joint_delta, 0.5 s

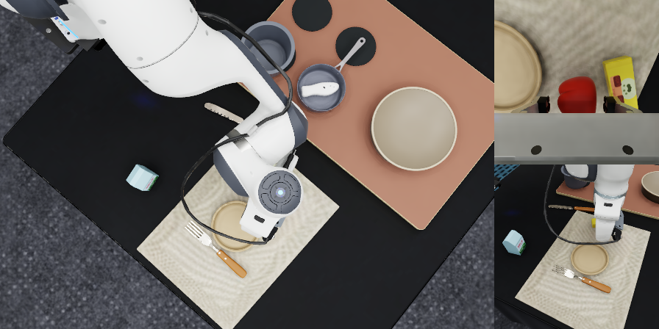R joints 1 42 -7 -100 7 141 23, 657 -68 55, -1 -1 -100, -21 98 -1, 63. Camera 625 -98 880, -6 6 -100, 77 64 -1

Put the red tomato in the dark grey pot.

R498518503506504514499444
